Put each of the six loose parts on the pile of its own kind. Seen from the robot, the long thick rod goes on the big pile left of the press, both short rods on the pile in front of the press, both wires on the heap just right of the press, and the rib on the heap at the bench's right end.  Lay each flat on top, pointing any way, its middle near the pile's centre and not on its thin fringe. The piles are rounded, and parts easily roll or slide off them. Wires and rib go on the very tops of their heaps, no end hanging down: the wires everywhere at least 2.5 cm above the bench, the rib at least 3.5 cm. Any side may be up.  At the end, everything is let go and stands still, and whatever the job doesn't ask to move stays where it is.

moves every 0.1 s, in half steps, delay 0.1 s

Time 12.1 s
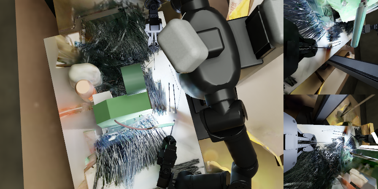C580 R515916381507576435400501491001e569815460 L534919273515567573598500481004e598838233

R441490529503480503500 L446498476500486500497
R443488531500474500500 L436498476500482500497
R444490527501480502500 L445496480500484502497
R446496528501480502500 L445496482501484502497
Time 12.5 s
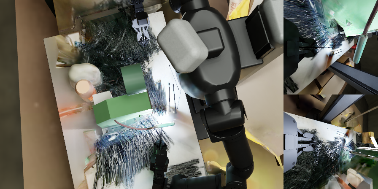C580 R503913386515577438403500476001e555817463 L523919268507567574600500491004e593839232

R446496528500472500500 L433498477502480500497
R446500528502480500500 L441498481500484502497
R444500525501480502500 L442498484500484502497
R443504529500474500500 L433500481500480500497
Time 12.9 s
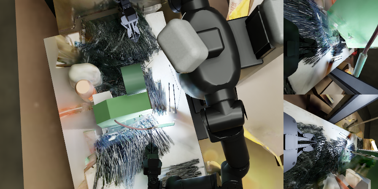C580 R495913391527576441409500458001e542820462 L512919264498567574600499503004e589841233

R442504525501482502500 L442500486500484502497
R443504521501482502500 L443500488500484502497
R451504523500478500500 L444502486500484500497
R443504521500482500500 L446500487501486502497
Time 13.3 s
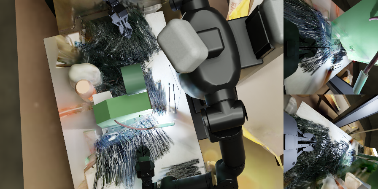C580 R485913397536577447417500443001e532826457 L501919261489567573599499515004e584843234

R465504510500490500500 L467500492501490502497
R471504507500494502500 L473500493500492500497
R477504511500490500500 L471500493500492500497
R475504510500490500500 L469498492500492502497
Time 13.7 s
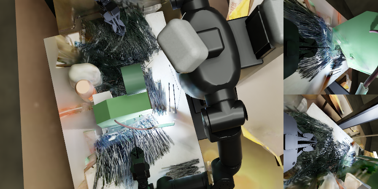C580 R479913400540577450423500437001e524831451 L494919259484567573598500521004e581845235

R478502507500492500500e464496487 L477502494500492500497
R484504506e467488494 L481500495
R487504509502496500500 L483500496500496502497
R490504506500496500500 L484500496
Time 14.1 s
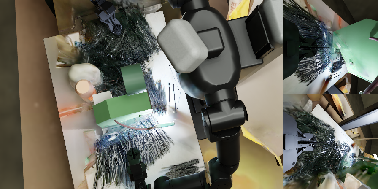C580 R475913401542577452426499433001e518831448 L490919258482567572597500525004e579845235

R491502504500496498500 L486500497500496500497
R491504502500496498500 L486500497
R491502502e476488496 L486500499500496500497
R493502502500498500500e479482501 L488500499
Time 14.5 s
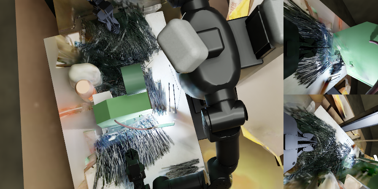C580 R473913401544576452427499431001e515831446 L488919258480567572596500527004e578845236

R498504508 L494500499
L496500499
hold
hold
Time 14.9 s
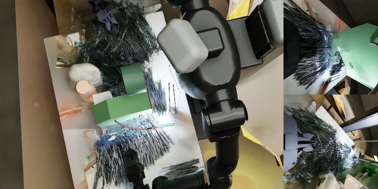C580 R473914402544577454428500431001e513830446 L488919258480567571596500528004e577846236

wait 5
R500512500 L500512500
R500524500 L498526501
R502522499 L500526502
R500516500 L500518502
R498508500500500500514e490494498 L500508500500500500514
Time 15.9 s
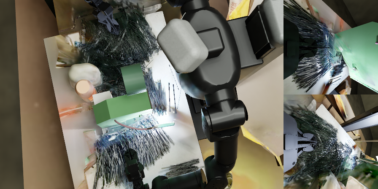C580 R473918402544577454428499430001e512832444 L487924258480567571596500527004e576847237

R500502500500500500513e493492502 L500502500500500500509
R501500504502500500510 L500500500500500500507
hold
hold
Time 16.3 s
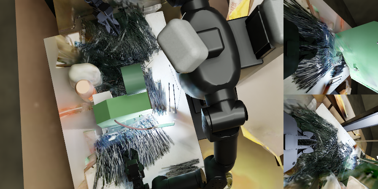C580 R473918401544577453428499431011e511831444 L487924258480567571596500527012e575847237

hold
hold
R502478500 L500480498
R502458499 L501462496
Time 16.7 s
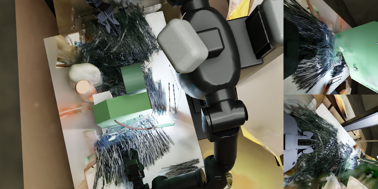C580 R473917402544577454428500431012e513829446 L487923258480567572596499528012e576846236

R525444481 L507444471500500502540
R550438463 L515436448500500502540
R569436453 L519434431500498500540
R572438452 L522436429500500500540
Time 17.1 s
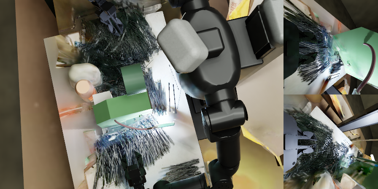C580 R480904396543577453427500432012e518820455 L490911250479566572596500528051e580842232

R546464472 L513464454498500500540
R518490494 L504488483498500500530
L504498501500500500516
L502500500500500500505
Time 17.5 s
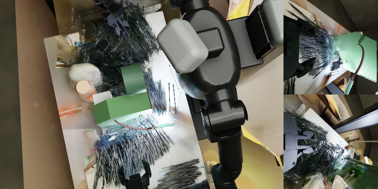C580 R486900392544577454428500431012e520813460 L491906245479567572596500528092e581839229

hold
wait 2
R508508492500500498500e502506499
R536532470499504496500e511518497
R577562439496510491500e526532496
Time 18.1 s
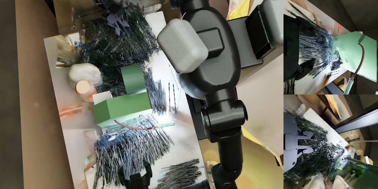C580 R488903390544577453427500432012e522815460 L491906245479567572596500528093e581839229

R618582416493514488500e540542496
R646586400491518487500e555546495
R667578393491520487500e569546494
R671558392490524489500e578540494
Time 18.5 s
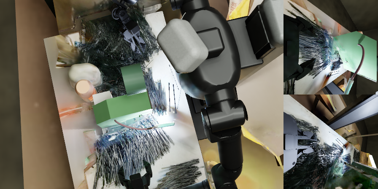C580 R512920371540572443418501443012e532822459 L491906245479567572596500528093e581839229

R660536395492526492500e584530494
R640516407493526496500e584522494
R612500423492524498500e575512496
R584492444495520497500e559504496
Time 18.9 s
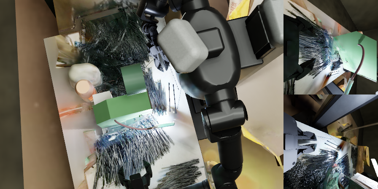C580 R538926353529568433408500461012e546827458 L491906245479567572596500528093e581839229

R549490467497514497500e538500497
R523492483e516500500
R507498496
hold
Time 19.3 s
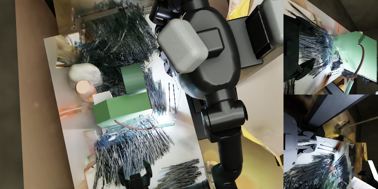C580 R544925349525567430406500466012e552828457 L491906245479567572596500528093e581839229

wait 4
R503512495
R507526489
R508530494
R504524499
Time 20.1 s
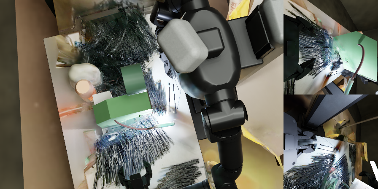C580 R545929347525567430406500467012e553830456 L491906245479567572596500528093e581839229

R501512502500500500488
R501504502500500500488
R501504502500500500493
hold
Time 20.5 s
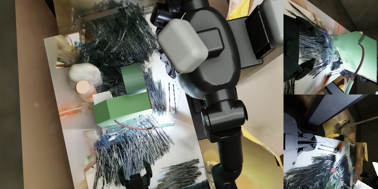C580 R545930347525567430406500466000e553831455 L491906245479567572596500528093e581839229

hold
hold
R500490502
R500480502
R479448501
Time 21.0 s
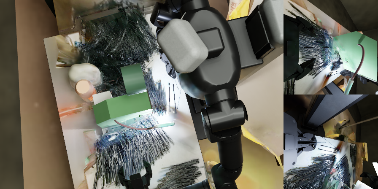C580 R545929348525567430406500466000e552830456 L491906245479567572596500528093e581839229

R457424498
R435424496
R428432499
R421438501
